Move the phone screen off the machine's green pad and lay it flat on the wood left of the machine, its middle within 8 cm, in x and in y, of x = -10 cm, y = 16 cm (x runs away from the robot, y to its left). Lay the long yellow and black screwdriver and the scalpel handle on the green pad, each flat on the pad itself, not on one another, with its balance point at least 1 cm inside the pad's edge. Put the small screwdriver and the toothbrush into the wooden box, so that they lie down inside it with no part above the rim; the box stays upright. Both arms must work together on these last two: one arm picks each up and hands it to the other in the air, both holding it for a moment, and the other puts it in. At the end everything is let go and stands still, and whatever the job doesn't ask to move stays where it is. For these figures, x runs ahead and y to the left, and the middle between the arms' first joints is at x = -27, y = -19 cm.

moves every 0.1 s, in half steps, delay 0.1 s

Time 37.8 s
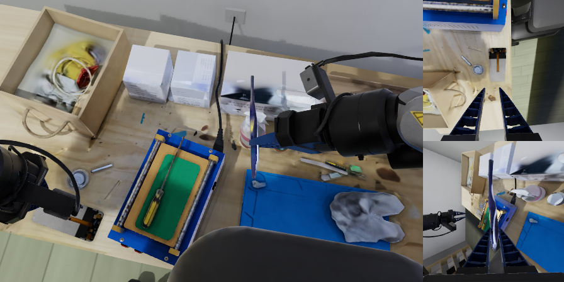C572 R517650301427568511568573499017e611583248 L416674279500600500470500404030e384565239

R472484517486516513490e492504512
R491496508495506505490e497502505
hold
hold
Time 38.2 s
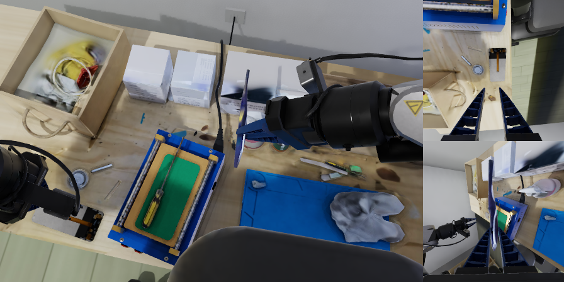C572 R513648303424564512564576490017e610584250 L416674279500600500470500404030e384565239

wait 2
L508502501500496498500e500502502
L527504506498488490500e500506510
L557504511497478480500e501510520
L580502517494468475500e503516530
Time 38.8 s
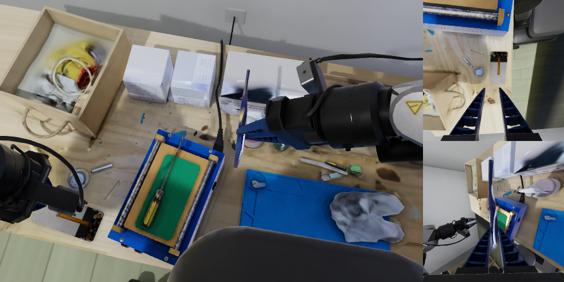C572 R513648303424564512564576490017e610584250 L422674279507600499480501402030e384566242

L603498521491458469500e505520540
L622490528488450464500e508520547
L636480534481446461500e513520553
L640470539475442462500e518520560
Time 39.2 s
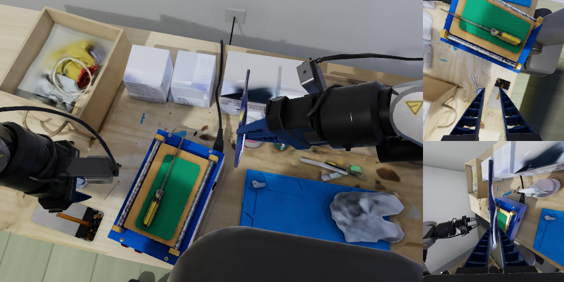C572 R513648303424564512564576490017e610584250 L446673284534594497516490402030e386570250

L646458546471438462500e525516563
L646450548467436463500e529512562
L639444552463438464500e535510561
L631440553460442466500e538506558
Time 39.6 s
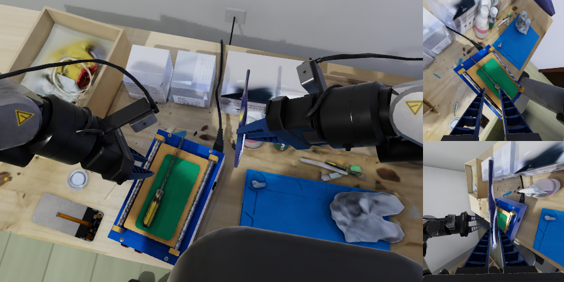C572 R513648303424564512564576490017e610584250 L477662294560580498553458426030e392572262

L620440553459444470500e542502556
L610442550459450474500e543500550
L593448547462456480500e540498544
L578454544467462483500e537496536
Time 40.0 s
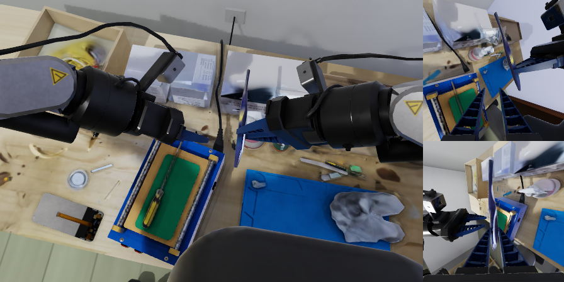C572 R513648303424564512564576490017e610584250 L500650304575567502563430468030e399573272

L563462534473470486500e531494527
L545474525480478489500e524496520
L527486514489488494500e516498511
L511496506496494499500e507498505
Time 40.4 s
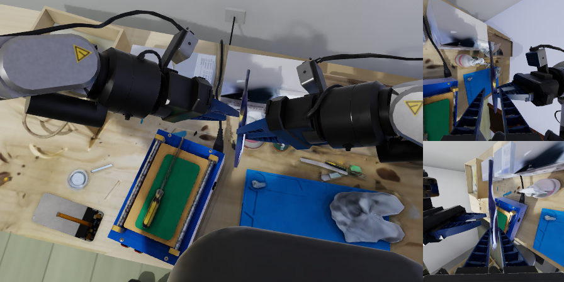C572 R513648303424564512564576490017e610584250 L509644310579561505561421490030e404572276

L504500501
hold
L501502496
hold
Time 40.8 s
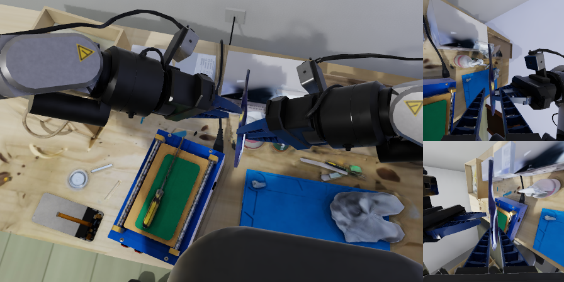C572 R513648303424564512564576490017e610584250 L510644310579561506561421491030e405572277

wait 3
L506504501
L510508500
L509510503
L507510505
L507508505
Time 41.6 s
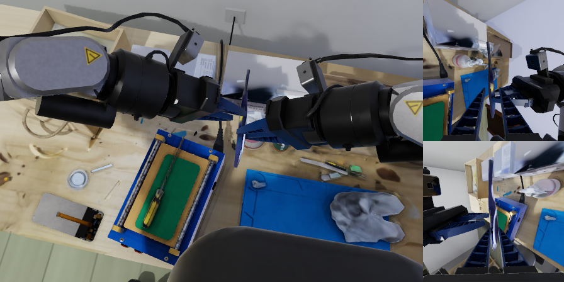C572 R513648303424564512564576490017e610584250 L512645310579561505561421491030e406572278

L507508503
L507508503
L505506503
L505506503
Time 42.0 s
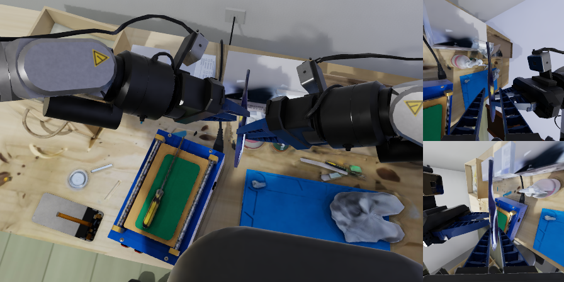C572 R513648303424564512564576490017e610584250 L514647310579561505561421490030e407574280

L505508503e501514504
L505508503e501516504
L507506503
L507506503
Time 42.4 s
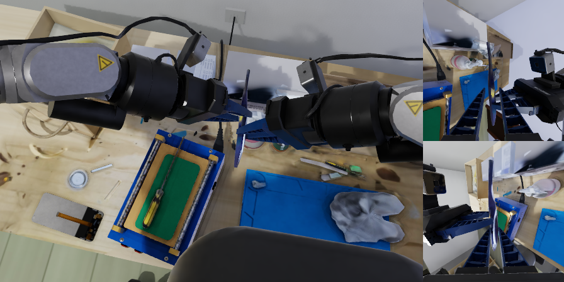C572 R513648303424564512564576490017e610584250 L515648310579561505561421491030e408575280

L507504503
L507506503
L505506503
L501502504500500500469
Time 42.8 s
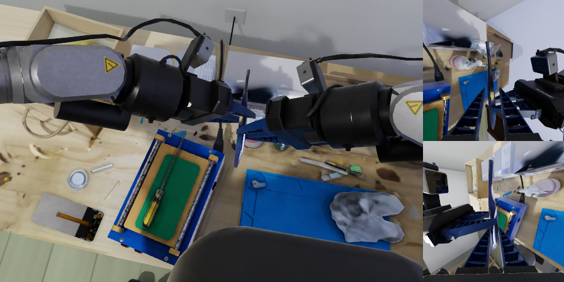C572 R513648303424564512564576490017e610584250 L516649310579561505561421490030e409576281

L499500504500500500469
L498500502500500500484
L500500502500500500486
L500500502500500500486
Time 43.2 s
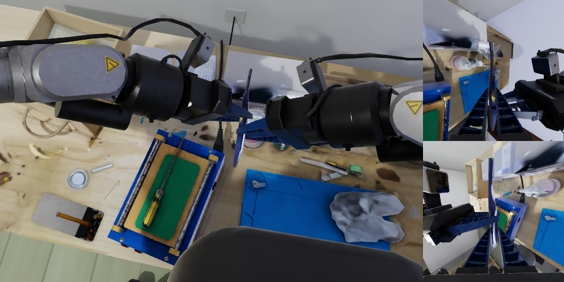C572 R513648303424564512564577490017e610584250 L516649310579561505561421490015e409576282

L500500502500500500486
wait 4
R500500498500500500514
R500500498500500500509
R500500498500500500506
hold
hold
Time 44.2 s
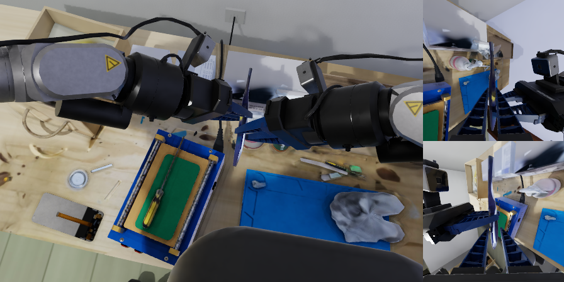C572 R513648303424564512564577490026e611583249 L516649311579561505561421490015e409576282

hold
R520478497
R542458495
R552426497500500500493
R552408495500500500493
R531436503504500501495
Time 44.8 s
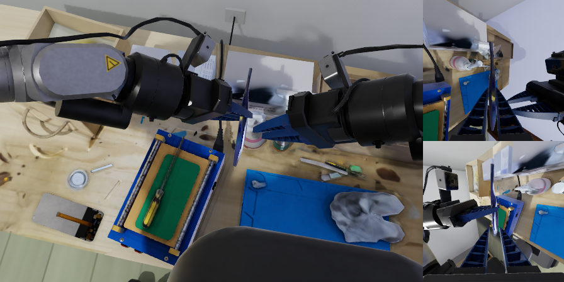C572 R523634301425565511564576490020e614579243 L516649311579561505561421490015e409576282

R509478505
hold
hold
L494504503500500502490e500500500
L478520516506504509490e500500500
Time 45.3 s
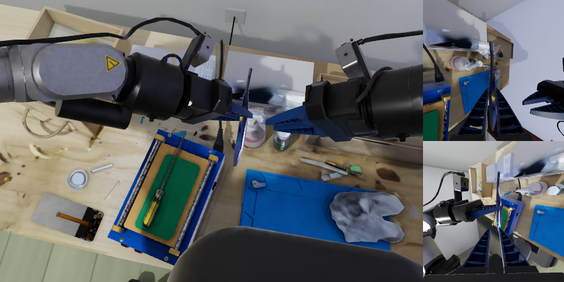C572 R524633301424564512564577490019e615577241 L516649311579561505561422490015e409576282

L453540536513506518490e502498502
L427556559519508529490e507496503
L401568573523510539490e509494505
L373572588524510547490e509494505
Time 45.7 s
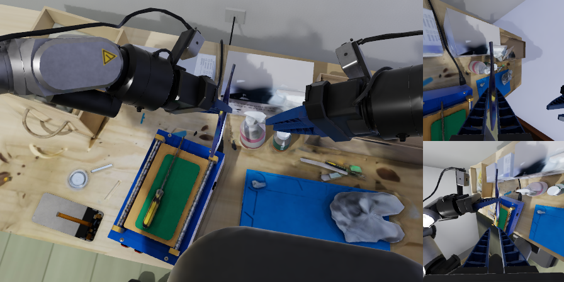C572 R524633301424564512564577490019e615577241 L502660321566575509574437477015e410575282

L342572598524508557490e511494504
L315558606525506563490e511492504
L295540608523504567490e511490504
L278516604520500570490e511490504
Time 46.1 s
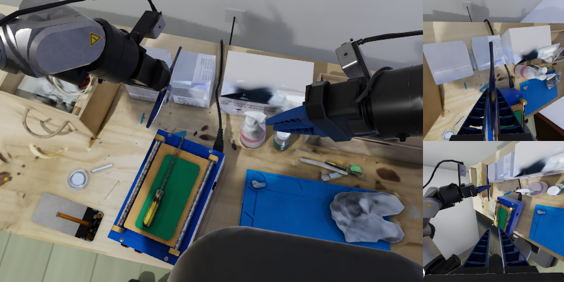C572 R524633301424564512564577490019e615577241 L464673342528594521591481464015e412574283

L277490594518496568490e511492504
L287466583517492564490e509492503
L308450565514492559490e509492503
L340444549510492549490e509494503
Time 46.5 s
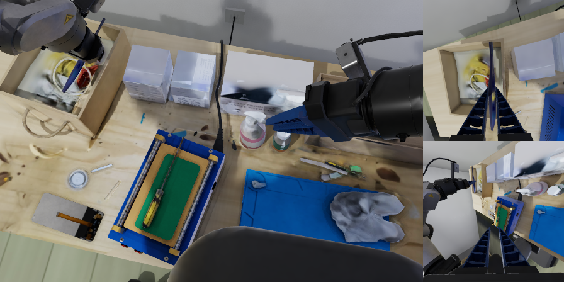C572 R524633301424564512564577490019e615577241 L420668358482593532590529468015e414573284

L380448532508492537490e507496503
L430466518504494522490e504496501
L473484507501496508490e502498502
L494494503
